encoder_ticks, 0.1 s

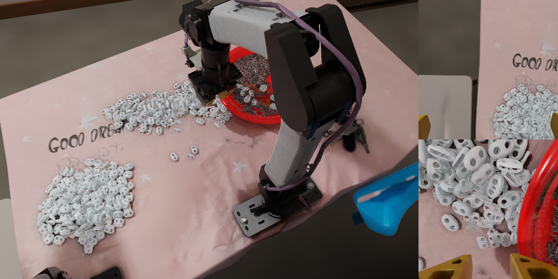R joints 4 93 64 -61 1 -1, 277 -211 70, 1 -1 -100, 10 -100 1, 27. L joints 12 78 99 -83 6 11, 282 272 305, 49 0 -87, 0 -100 0, 94. Camera -120 0 699, 42 -21 -88, -44 -90 0
2094,3103,2775,1357,2055,2034,27,2187,2936,3180,1106,2119,2168,94

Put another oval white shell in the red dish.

2282,3062,2745,1332,2044,2222,26,2187,2936,3180,1106,2119,2168,94
